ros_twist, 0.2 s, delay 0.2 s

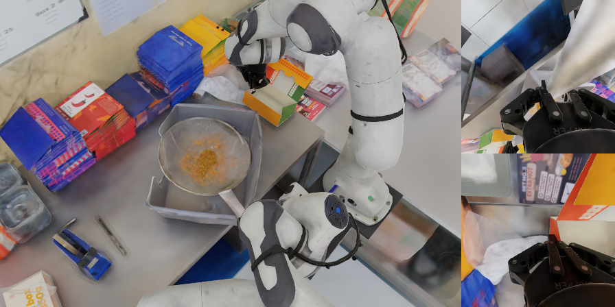R 480 -388 39, 0 8 -100, -100 -3 -1, 2. L 112 57 144, 52 14 -84, 46 78 42, 31. Camera -115 354 1098, 37 -38 -85, -72 -69 0

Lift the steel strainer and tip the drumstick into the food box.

right_twist: {linear: {x: -0.031, y: -0.022, z: 0.186}, angular: {x: -0.02, y: 0.01, z: -0.36}}
right_gripper: {position: 0.000}
left_twist: {linear: {x: 0.008, y: 0.008, z: 0.172}, angular: {x: 0.02, y: 0.00, z: 0.02}}
left_gripper: {position: 0.000}
